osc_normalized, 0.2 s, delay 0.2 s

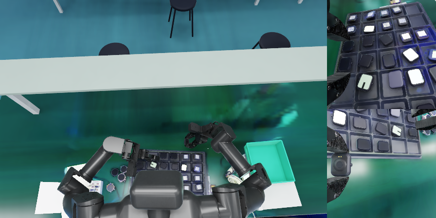R 386 -188 99, -3 56 -83, 98 -14 -13, 43. L 286 25 115, -9 -55 -83, 20 80 -56, 58. Camera 30 -19 1410, 42 -2 -91, -7 -100 -1

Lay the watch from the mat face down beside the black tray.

[0.118, -0.184, -0.158, -0.341, -0.015, -0.021, 0.39, -0.022, 0.045, -0.130, 0.345, -0.091, -0.121, -0.13]
